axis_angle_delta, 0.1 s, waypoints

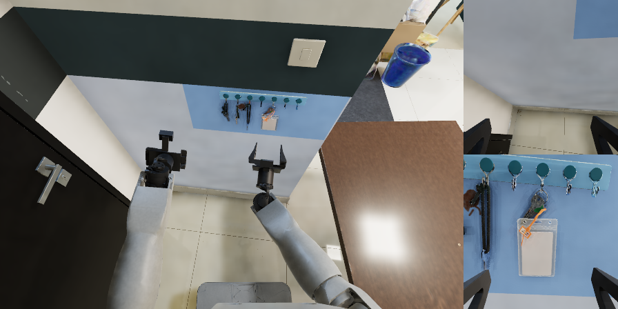R 619 -78 209, 96 -14 25, -16 -98 8, 88. L 595 292 214, 78 9 -62, -2 -98 -17, 89. Base. Camera 161 58 941, 50 0 -86, 0 -100 -1

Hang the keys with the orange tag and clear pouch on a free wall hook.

done
